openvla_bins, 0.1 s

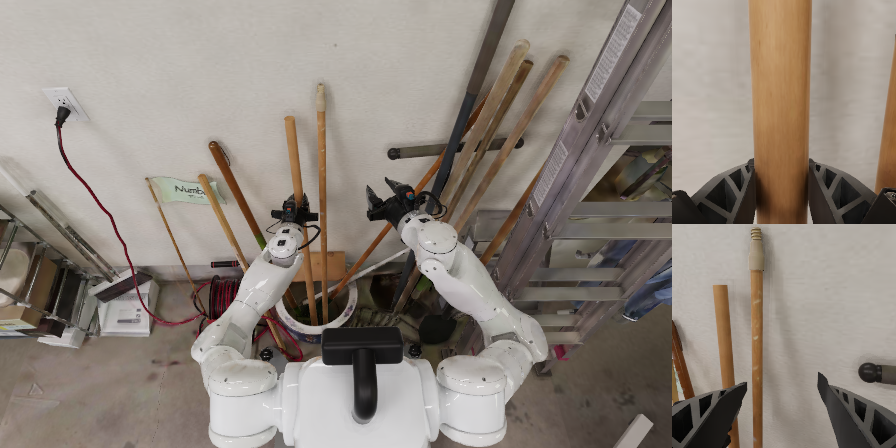R 109 -89 1023, -40 -60 69, 91 -31 27, 52. L -117 -88 1332, 13 -71 69, 99 8 -11, 24. Camera 1937, 0 -53 -85

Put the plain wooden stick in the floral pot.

128 128 128 128 128 128 167 128 128 128 128 128 128 119
